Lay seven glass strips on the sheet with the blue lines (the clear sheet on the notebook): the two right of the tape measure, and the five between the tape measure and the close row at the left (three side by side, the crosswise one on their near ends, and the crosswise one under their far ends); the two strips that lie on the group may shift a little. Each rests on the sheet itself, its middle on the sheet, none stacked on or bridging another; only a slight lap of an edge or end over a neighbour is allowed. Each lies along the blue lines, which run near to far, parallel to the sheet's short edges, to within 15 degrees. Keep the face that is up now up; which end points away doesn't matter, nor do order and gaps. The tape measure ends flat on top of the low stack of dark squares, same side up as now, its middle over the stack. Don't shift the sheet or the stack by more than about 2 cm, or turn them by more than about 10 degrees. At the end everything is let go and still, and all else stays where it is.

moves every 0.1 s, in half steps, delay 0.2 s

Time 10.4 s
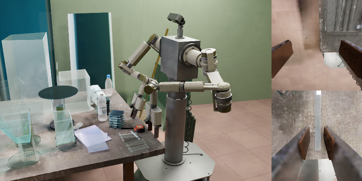C519 R495721715468594489467500595025 L528692601501600500465500594084

R500502500500500500481
R500500500500500500495
R500500500500500500495
R500500500500500500495
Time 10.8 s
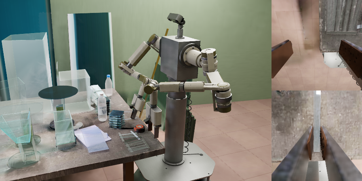C519 R495722716468594489467500595011 L528692601501600500465500594084

hold
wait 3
R499480504
R499460508
R492422510
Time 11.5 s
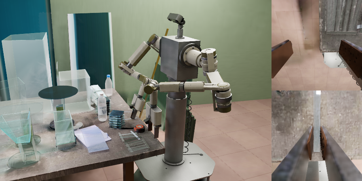C519 R496721716469594489467500594011 L528692601501600500465500594084

R488392510
R474372495498498499490
R465366485
R448372461498500499490
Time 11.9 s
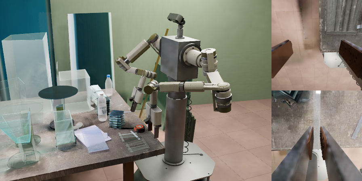C519 R494702718470595489467500594011 L528692601501600500465500594084

R439382441495500496490
R420406421495502496490
R411432411495502496490
R405468407494502498490
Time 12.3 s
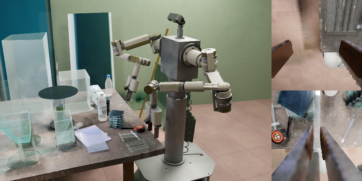C519 R481679707474596487468504595011 L528692601501600500465500594084

R400494407494500500490
R400522414493500502490
R400538418492500504490
R406554425493498502490
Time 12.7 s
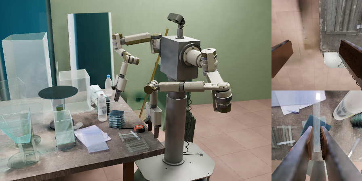C519 R460676687474595482467509594011 L528692601501600500465500594084

R408564427493498502490
R416578434495500502490
R421590438496500500490
R441604452
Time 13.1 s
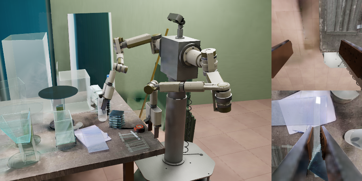C519 R440689672472593477466513593011 L528692601501600500465500594084

R456614464
R481600478
R497578490
R504550495
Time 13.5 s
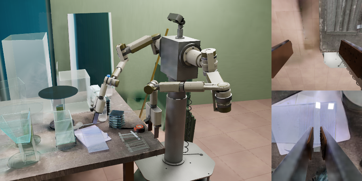C519 R429711664473593476466514593011 L528692601501600500465500594084

R504530500
R502512501
hold
hold
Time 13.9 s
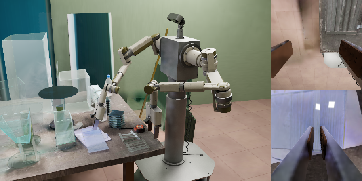C519 R430718663473593476466514593011 L528692601501600500465500594084

hold
R500498500500500500514
R500498500500500500511
R504480501
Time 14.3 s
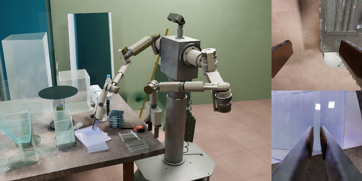C519 R430718663473593476466514593018 L528692601501600500465500594084

R507462503503500499500
R524436522504502500500
R543418539506504500500
R556412555505510504500
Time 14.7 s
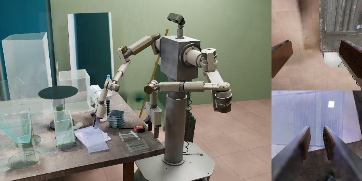C519 R434711665474594478466513593023 L528692601501600500465500594084

R568412564502518507500
R571424578502518507500
R572436589504516508500
R564464603504516508500
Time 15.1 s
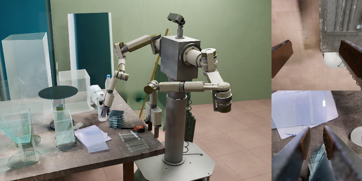C519 R448693678469594484477509597023 L528692601501600500465500594084

R555488615504516506500
R544518623505516504505
R536536622503514503505
R529552624504516501500
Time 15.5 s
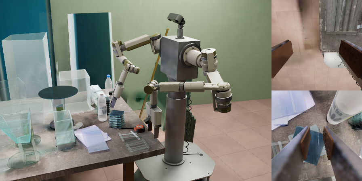C519 R460689701462592491489505599025 L528692601501600500465500594084

R522560624506516500500
R523564622506516500500
R524564620506516502500
R533562617502508501500
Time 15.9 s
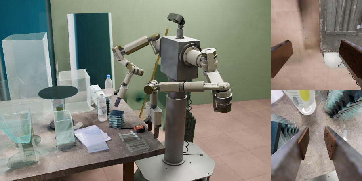C519 R465700727460592499500501600027 L528692601501600500465500594084

R541558613
R525546569
R509536522
R501516503
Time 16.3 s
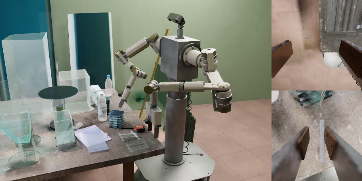C519 R471712747460592501504501600027 L528692601501600500465500594084

R501504503
hold
hold
R506520500
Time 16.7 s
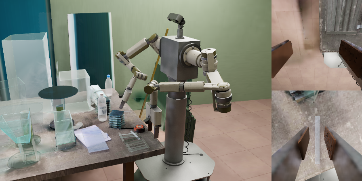C519 R471714747460591501504501600027 L528692601501600500465500594084

R510540502502502501500
R509542503
R506532500
R502520501500500500495
R502510501500500500495
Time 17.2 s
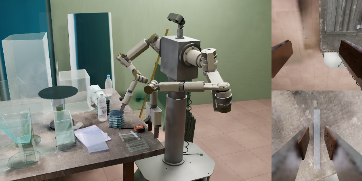C519 R472721747459591502505500600027 L528692601501600500465500594084

R501504503500500500481
R500502500500500500483
R500500500500500500495
R500500500500500500495
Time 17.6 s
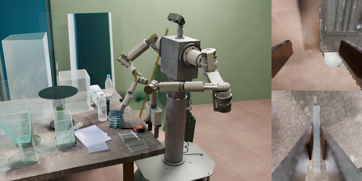C519 R472722747459591502505500600011 L528692601501600500465500594084

R499500502500500500495
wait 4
R506480496
R513462494
R508436460
R501418428498498499490
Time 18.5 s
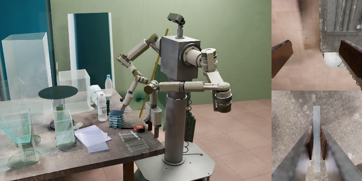C519 R474719747459591502505499600011 L528692601501600500465500594084

R493412397496488500490
R488416384496482500490
R481420378497480501490
R478422376497478503490
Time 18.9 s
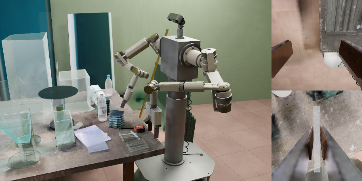C519 R473703729461592499498501600012 L528692601501600500465500594084

R469428377495478502490
R460434378496478500490
R441444384497482501490
R427454387497486503490
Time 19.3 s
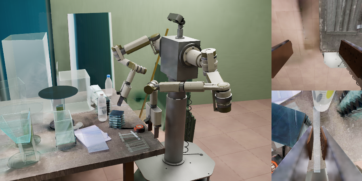C519 R467689704462592490482503598011 L528692601501600500465500594084

R409474400496488500490
R398488413496490499490
R388510428498492499490
R385526436497490501490
